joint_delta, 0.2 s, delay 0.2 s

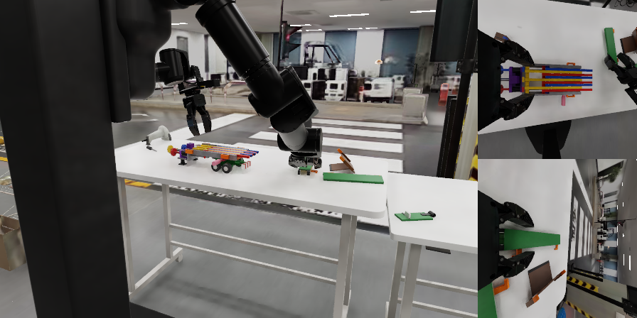R joints -16 -34 28 -60 -39 1 2, 580 -371 20, 86 8 -50, 10 -100 1, 65. L joints -50 21 -60 -87 -26 48 -82, 483 40 137, -2 -26 -96, -100 8 0, 74. Camera -728 -628 412, 89 37 -27, 39 -92 0

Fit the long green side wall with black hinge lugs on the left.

R497504500504501499498435 L500500500500500500500499
